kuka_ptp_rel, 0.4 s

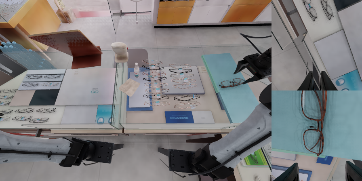R joints -30 129 123 -87 -1 38, 367 -440 329, -3 4 -100, -93 -37 1, 55. L joints 77 105 90 -65 4 5, 98 601 343, 10 16 -98, 95 -32 5, 10. Camera 52 0 767, 43 8 -90, 9 -99 -4

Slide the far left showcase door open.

R: PTP_REL {A1 -0.08, A2 0.17, A3 -0.69, A4 1.03, A5 -0.06, A6 0.44}
R: GRIP(55.0)
L: PTP_REL {A1 3.22, A2 10.70, A3 9.11, A4 -0.09, A5 -2.47, A6 -6.47}
L: GRIP(7.1)
